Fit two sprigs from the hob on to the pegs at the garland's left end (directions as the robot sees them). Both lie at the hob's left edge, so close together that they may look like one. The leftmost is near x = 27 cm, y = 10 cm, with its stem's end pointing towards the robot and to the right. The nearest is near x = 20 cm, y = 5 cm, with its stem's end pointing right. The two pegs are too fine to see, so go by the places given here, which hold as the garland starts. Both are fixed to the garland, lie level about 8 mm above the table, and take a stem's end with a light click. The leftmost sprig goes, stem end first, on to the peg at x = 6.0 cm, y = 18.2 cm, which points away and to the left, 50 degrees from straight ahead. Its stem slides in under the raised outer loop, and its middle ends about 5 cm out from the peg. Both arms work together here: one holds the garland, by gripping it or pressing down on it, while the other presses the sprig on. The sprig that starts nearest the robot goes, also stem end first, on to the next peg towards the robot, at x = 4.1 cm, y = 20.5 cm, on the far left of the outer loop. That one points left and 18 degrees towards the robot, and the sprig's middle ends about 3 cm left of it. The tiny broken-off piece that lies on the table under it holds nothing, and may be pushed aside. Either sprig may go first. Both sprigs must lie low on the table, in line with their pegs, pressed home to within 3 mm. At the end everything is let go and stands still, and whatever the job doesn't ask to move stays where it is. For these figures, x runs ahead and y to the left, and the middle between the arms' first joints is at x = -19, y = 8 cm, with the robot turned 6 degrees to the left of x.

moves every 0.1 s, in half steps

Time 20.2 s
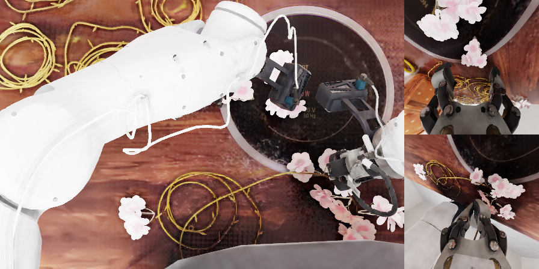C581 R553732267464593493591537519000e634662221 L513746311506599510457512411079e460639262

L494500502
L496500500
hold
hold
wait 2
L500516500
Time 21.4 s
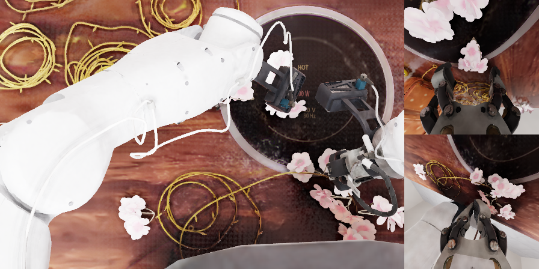C581 R553732267464593493591537519000e634662221 L512752312506599510457511410079e462644261

L504514498
L504514498
L504514498
L506514498
L506514498
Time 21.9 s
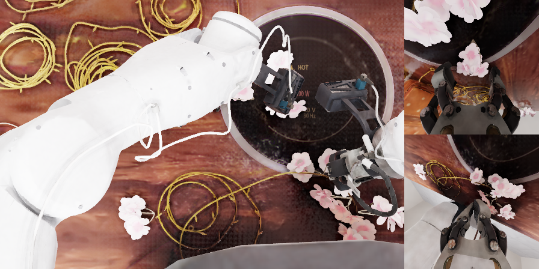C581 R553732267464593493591537519000e634662221 L512755312506599510458512410079e463647261

L504508498
L504504498502500500491
L504502498502500500491
L502500498500500500482
L502500500500500500482
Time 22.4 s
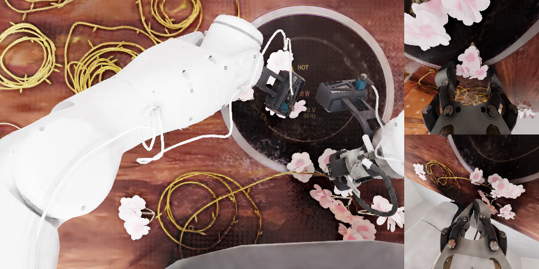C581 R553732267464593493591537519000e634662221 L513757311506599511458512410062e463647260

L502500500500500500482
L502500500500500498482
L502500498500502498482
L500500500500500500491
L500500500500500500491
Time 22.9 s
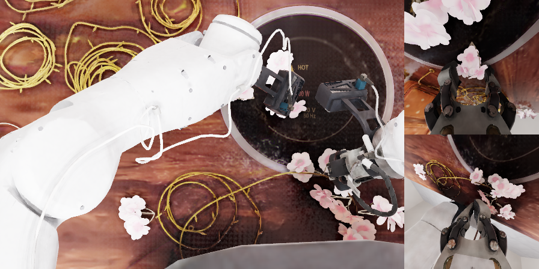C581 R553732267464593493591537519000e634662221 L513757311506599511458512410056e463647260

L502500500500500500491
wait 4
L498474498
L496448496
L484442495502504500490
L477450487502508500490
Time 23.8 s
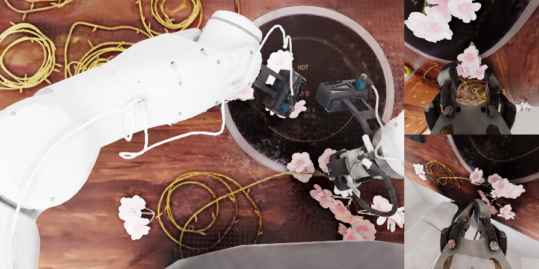C581 R553732267464593493591537519000e634662221 L511748309506599510456512411056e457640263

L462464474500510500490
L454474467500510500490
L445488460500512500490
L443496454500512500490
L456498465500508502490
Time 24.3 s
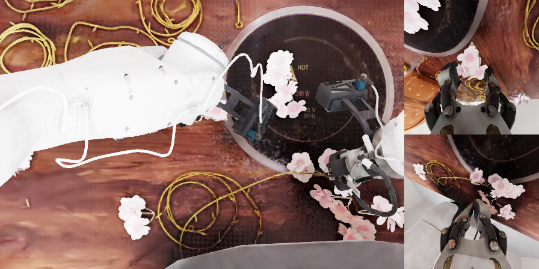C581 R553732267464593493591537519000e634662222 L500744300507599510447512416056e443630263

L458498465500508502490
L449498459500510500490e439490490
L454500467498508500490e445496490
R470506498 L458500465498508500490
R441512494 L453498457500510500490
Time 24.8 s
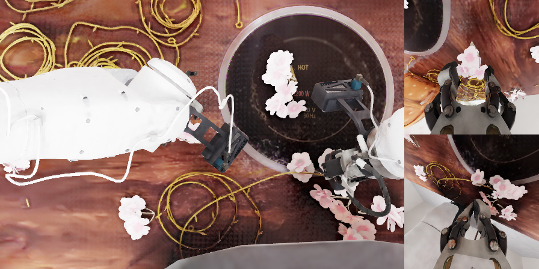C581 R549733267464593493591537519000e632664223 L489744291508599509440512421056e432628261

R445510492 L458498465500506500490
R445510492 L462498468500506500490
R435514494 L458500465500510500490
R431512491 L453500463500508500490
R433514492 L460504469500506500490e459502483
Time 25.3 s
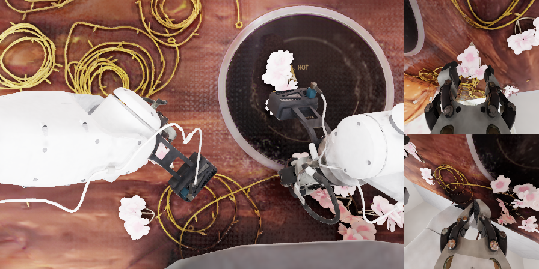C581 R536736265464593493591537519000e625672229 L480744282508599509434512426056e423625258

R429516493 L464510472500506500490e463508484
R433514490 L470514472498506500490
R441526492 L474526474498506500490
R452536495 L479534479500506500490
R465532492 L483530483
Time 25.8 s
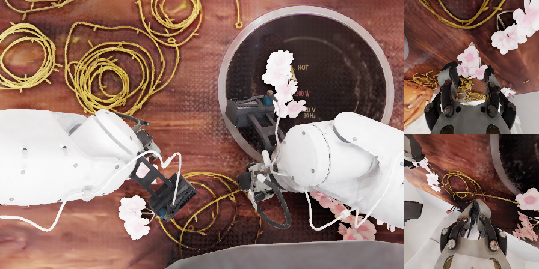C581 R520743264463593493591537520000e614681234 L473750276509599509429512430056e417627256

R480530495 L489526491
R490532497 L494526496
R494532496 L496526496
R494526496 L498522496
R494520496 L498516498
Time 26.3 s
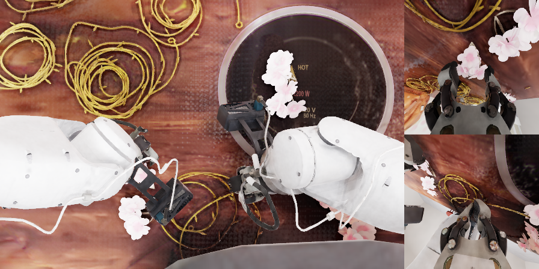C581 R518749264464593493591537520000e610684234 L472755275509599509430512430056e418631256

R498516496 L500508498
R500514496
R500512498
R500512498
R500512498
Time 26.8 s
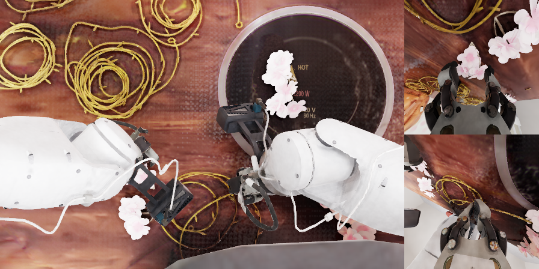C581 R517752264463593493591537520000e610685233 L472756275509599508430512430056e418632256

R502516496e495514486
R504514496e495512486
R506512494
R508512493
R506512494
R506512494
R508512493
R508512493
R506512494
R506512494
R508512493
R508512493
R506512494
R506512494
R508512493 L506502494498502500490
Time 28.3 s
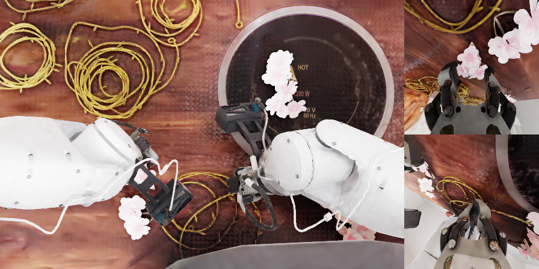C581 R517752264462592494590538520000e609686232 L472756275509599508429512430056e418632256

R508512493 L513504487
R506512494 L517502483
R506512494 L519500483
R508512493 L519498485
R508512493 L517498487
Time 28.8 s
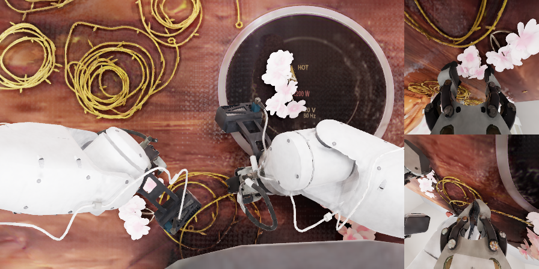C581 R517752264462592494590538520000e609686232 L475756272508599508429511431056e420633257

R506512494 L513498489
R506512494 L515500487
R508512493 L513500487
R508512493 L513498487
R508512493 L511498489
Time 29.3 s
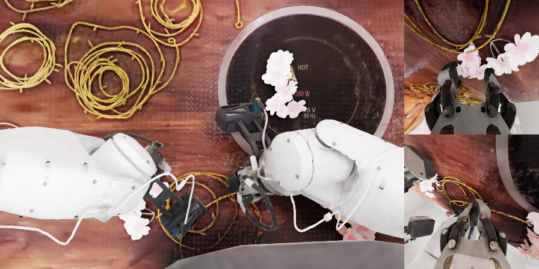C581 R517752264462592493590538520000e609686232 L477756270508599508429512431056e421634257

R508512493 L509500491
R508512493 L508500493
R508512493 L504498496
R508512493 L504498496
R508512493 L504498496
R508512493 L504500496
R508512493 L504500498
R508512493 L504500498
R508512493 L502500498
R506512494
R506512494
R508512493
R508512493
R506512496 L502500500500500500514
